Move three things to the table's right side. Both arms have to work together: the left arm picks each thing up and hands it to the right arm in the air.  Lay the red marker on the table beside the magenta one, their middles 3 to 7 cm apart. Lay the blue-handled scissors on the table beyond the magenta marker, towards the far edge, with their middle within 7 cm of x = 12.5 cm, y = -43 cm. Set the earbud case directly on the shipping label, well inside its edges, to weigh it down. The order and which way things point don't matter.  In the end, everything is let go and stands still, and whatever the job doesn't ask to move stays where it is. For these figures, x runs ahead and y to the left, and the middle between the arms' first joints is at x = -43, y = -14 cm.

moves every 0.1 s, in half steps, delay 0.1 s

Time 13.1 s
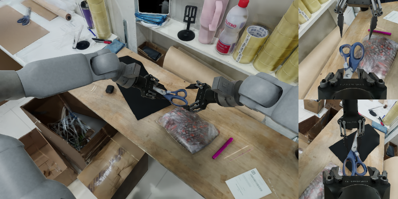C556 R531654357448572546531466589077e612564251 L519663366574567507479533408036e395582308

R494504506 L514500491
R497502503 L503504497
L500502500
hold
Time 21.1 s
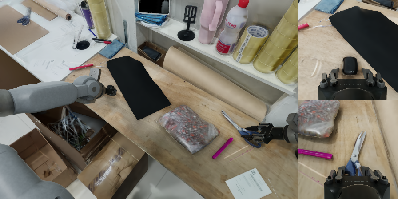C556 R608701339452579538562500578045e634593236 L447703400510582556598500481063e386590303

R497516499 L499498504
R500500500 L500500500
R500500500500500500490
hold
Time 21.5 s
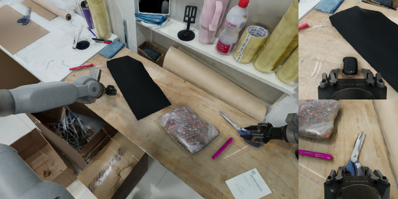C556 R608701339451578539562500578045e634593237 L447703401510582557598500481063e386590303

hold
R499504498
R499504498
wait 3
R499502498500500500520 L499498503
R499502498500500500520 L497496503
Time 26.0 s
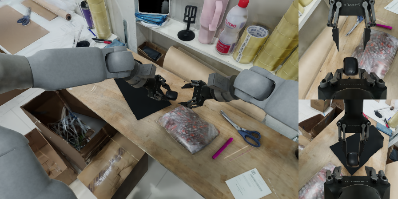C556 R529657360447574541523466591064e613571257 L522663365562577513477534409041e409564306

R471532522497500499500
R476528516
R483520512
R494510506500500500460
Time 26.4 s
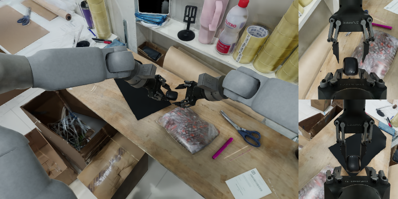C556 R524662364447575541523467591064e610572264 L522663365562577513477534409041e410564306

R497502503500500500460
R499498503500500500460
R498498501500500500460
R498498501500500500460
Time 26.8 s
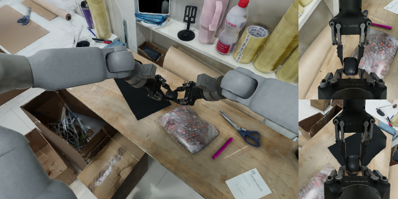C556 R524663364447575541523467591041e610573265 L522663365562577513477534409041e410564306

R498498501500500500460
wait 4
L500500500500500500522
L500500500500500500522
L500500500500500500520
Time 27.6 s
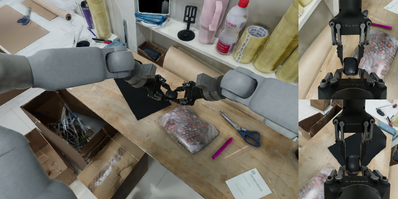C556 R524663364447575541523467591041e609573265 L522663365562577513477534409049e410564306

L500502500500500500506
hold
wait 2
L494494500
L487486498
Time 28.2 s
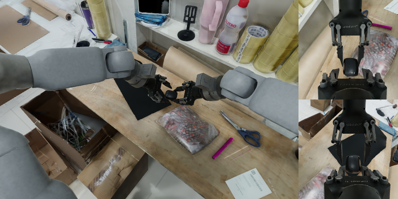C556 R523663364447575541523467591041e609573265 L522663365562577513477534409061e409564305

R511502496 L464478506500496500500
R523502492 L446478514498492501500
R544506475498504501490 L421490530496484499500
R558508458496506501490 L405500544496480499500
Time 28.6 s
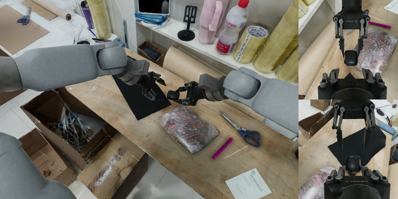C556 R527663363447575541523467591041e612573262 L514659366562577515480533408061e404564302

R574516429492512503490 L392516557496474499500
R580520410489516504490 L391520565495472497500e437546481
R582524397487518504490 L385526567495472497500e440552484
R580524391489518506490 L385526567495472497500
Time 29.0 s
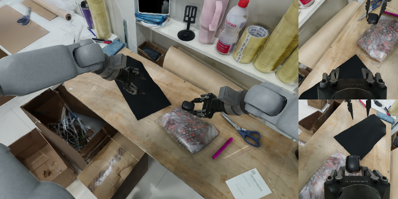C556 R542666349450576542533472590041e622575246 L493662377559577523497530405061e392571297

R579524388489518506490e560548371 L387524567495470497500
R579526388487518506490 L385524567495470497500
R576522391488518508490 L385524567495472497496
R576522393488520508490 L383524568495472497500e470542493
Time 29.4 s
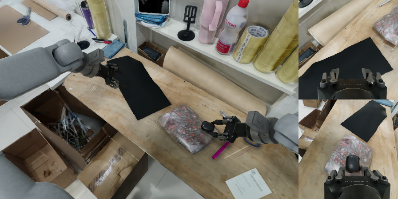C556 R560671327453578542545481587041e633586219 L470667390555578531516526405061e385578294

R575520395490520509490 L383526568495470497500e471544495
R573520396490520509490 L383526568496470495500
R570518399491520511490 L385524567496470495500
R562510406495520516490 L381528567497470497500
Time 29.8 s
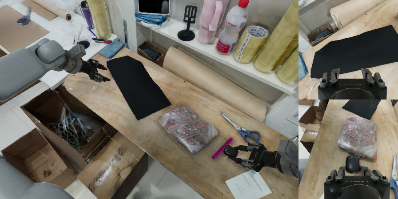C556 R578677304457581540557490582041e634615189 L448672404550577539536523409058e380585294

R566514413497522516490 L380528565497470497500
R574528410492520509490 L380528565496470495500
R555542429494516506490 L378526565496472495500
R544554448497512503490e453498435 L377526568497472497500
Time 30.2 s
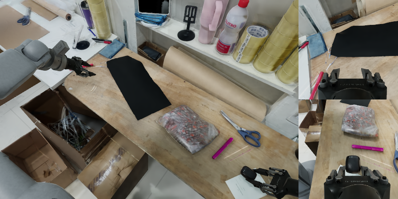C556 R592681287456579542567498574041e621645169 L425678417544577546554519418058e381590297

R525560467499506503490e474474452 L378522570497470499495
R518562477 L379522567497470499495e523538543
R506546485 L392528563499474498500e526546546
R503532491e501474491 L406534559499476496500
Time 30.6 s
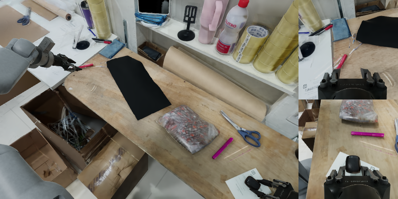C556 R597692281457579544570499571041e615643161 L403684430536577552569515430054e386596305

R501514496e509466495 L437536546499484498500
R503506495 L455538536501490502500
L480530521
L492520513
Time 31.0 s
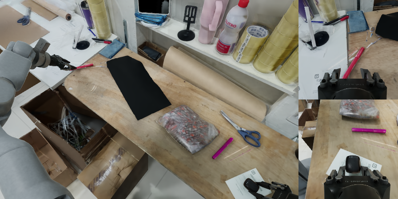C556 R597695280456579543570500571041e615640159 L393692438532577555576513436054e392604314

Re507482502 L498506507
Re507482502
hold
hold
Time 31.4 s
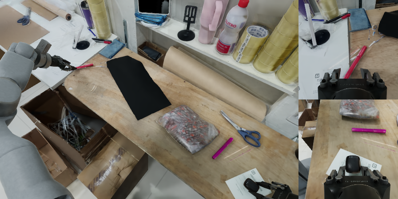C556 R597695280456579543570500571041e616638159 L392694439532577555576514437054e394607316

hold
hold
hold
hold
hold
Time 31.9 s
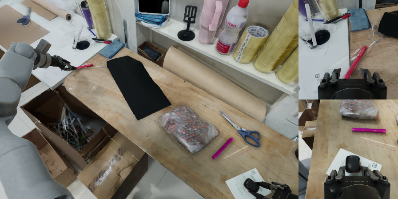C556 R597695280456579543570500571041e616638159 L392694439532577555576514437054e394607316

hold
R502504499 L503506501
R504510499 L506510504
R504512499 L506512504
R502512499e507482502 L504510507
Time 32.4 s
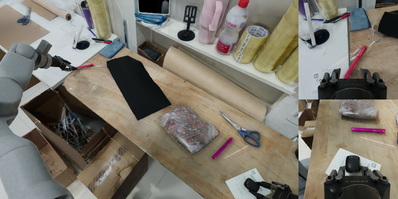C556 R598696280457579544570499571041e616637159 L393695439532577555576513437054e394607316

R504512499e509478503 L504510505
R503512497 L506510504
R503512497 L504512505
R504512499 L501514504
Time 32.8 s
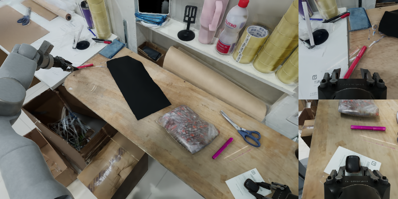C556 R598698280457579544570499571041e617635159 L394697440532577555576514437054e395609317

R503512497 L499512503
R501508497 L501512502
R499504498 L503514501
L503512501
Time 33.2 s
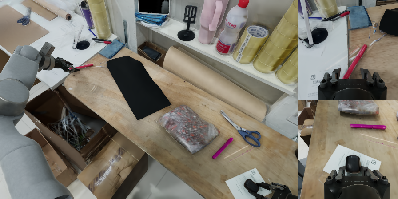C556 R599699280457579544570499571041e617635159 L394699441532577555576514437054e396611318

Re505488503 L501512502
Re506486504 L501512502
L498516501
L501516502
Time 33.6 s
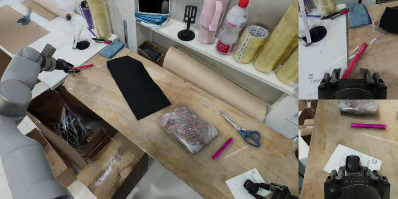C556 R599700280456579543570500571041e617633159 L394702441532577555576514437054e397612319

L500516500
L499520498
L500500500500500500500
L500500500
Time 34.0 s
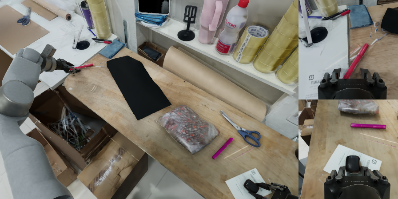C556 R599700280456579543570500571041e617633159 L394702442532576556577514437054e398614319

hold
hold
hold
hold
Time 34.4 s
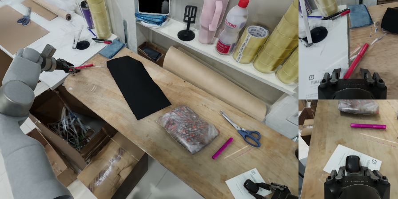C556 R599700280456579543570500571041e617633159 L394702442532576556577514437054e398614319

R500500500500500500518 L502502499500500500460
R500500500500500500518 L500502500500500500460
R500500500500500500516 L500502500500500500460
R500500500500500500506 L499500498500500500477
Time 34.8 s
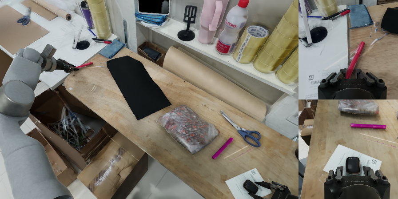C556 R599700280456579543570500571055e617633159 L394702442532576556577514437018e398614319

L502500499500500500488
L497500499500500500488
L496500499500500500488
hold
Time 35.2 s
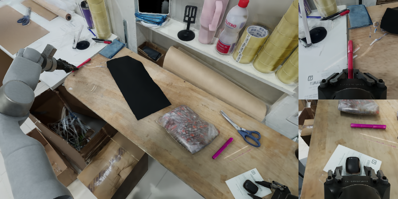C556 R599700280456579543570500571058e617633159 L395702442533576556576514437013e398614319

R500492500 L499490498
R500484500 L503480497
R498464501 L515460493
R495448504 L525446486502502499490
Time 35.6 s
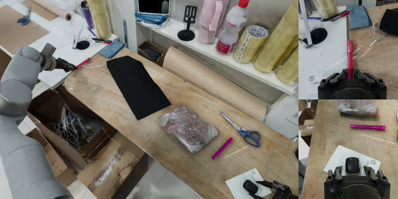C556 R599697280456579543570500571058e618633160 L395699442532576556576514437013e396611318

R484440522503496497500 L555442469502512499490
R474438536505492496500 L578450455500518500490
R455444555507488496500e544470549 L605462442502524499490
R447452568508486493500e554460567 L619472433503528501490
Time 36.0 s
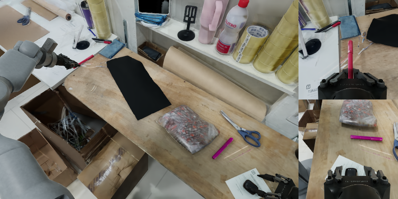C556 R595686285456578544568498573058e621632164 L405688435535576555571517431013e389599310

R437462571506482492500 L625480425503530501490
R437462576506482492500 L627476424503530501490
R435462578508482493500 L625478425503530501490
R435462578508482493500 L625476425504532501490e478496471
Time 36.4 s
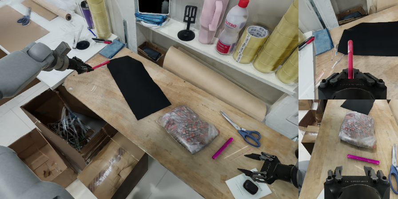C556 R583677301455578543559490580058e632623181 L428683422544576548555520419013e383593302

R440464579508482493500 L621476426504530501490e479502475
R440462579508482493500 L622474428504530499490
R442460580508484493500 L624470428504530501490
R441460583510484492500 L620472429505530503490
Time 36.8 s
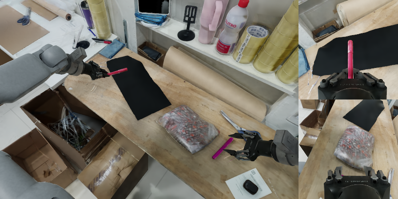C556 R570669317453577542549483586058e638612202 L452679407552575541537523410013e381591298

R441460583511484494500 L624470428504532501490
R440462581509484495500 L622472428504532501490
R441462583509484495500e481434601 L617472428506530500490
R441460583509484495500e471432598 L618472429506530500490e520486515
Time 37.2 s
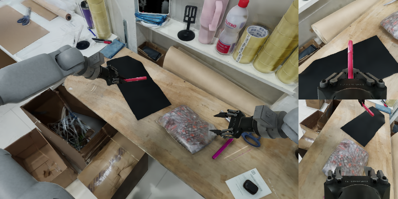C556 R557661334450576542537475589058e638602224 L476674393559575531517527405013e383587299

R447464581511486494500 L617474428506530500490
R445464581511486496500 L619474427504530501490
R443478569508488497500 L617474426504530501490
R444490561506492498500e461468574 L615474428506530500490
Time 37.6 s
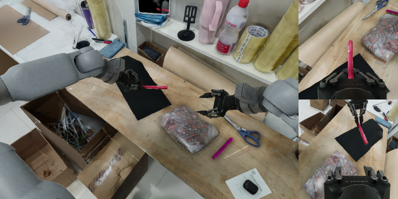C556 R545653350448574542527468591058e632592242 L499668379564574521497531405013e389583303

R453506543e468476557 L603480434506528500490
R463516529 L591482443504524501490
R476516516 L563486462502516499490
R484514509 L541490476502510499490e517502513
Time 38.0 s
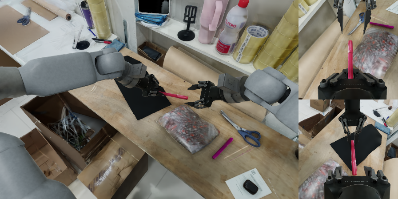C556 R535654358447574542524465591058e626588253 L519664366567573512480534408013e398578308

R496506506 L518496490e504506507
L507496496
L502498499
hold
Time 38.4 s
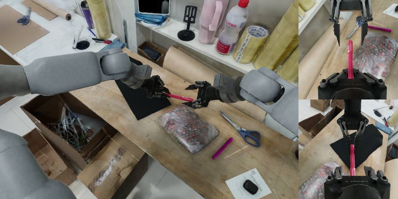C556 R534655359447574542524466591058e625588255 L522663364568573511477535409013e400578309

R496510506499500498479
R487520511499500498479
R478532516499500498485
R477540518499500498495
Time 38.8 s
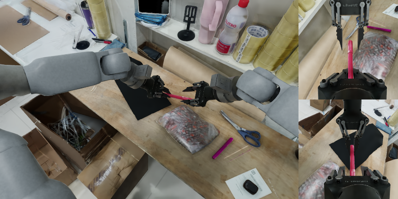C556 R532658360448574542524465591040e624589257 L522663364568573511477535409013e400578309

R482534514
R488524508e485492518
R496512506500500500463e490488508
R501504502499500498463
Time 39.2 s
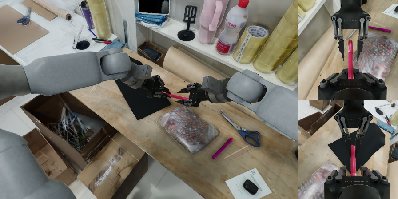C556 R528663363448574542524466591032e621589262 L522663364568573511477535409013e400578309

R503500501500500500475
R502500499500500500487
R502500499500500500487
R502500499500500500487
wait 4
L498502501500500500522
L498502501500500500522
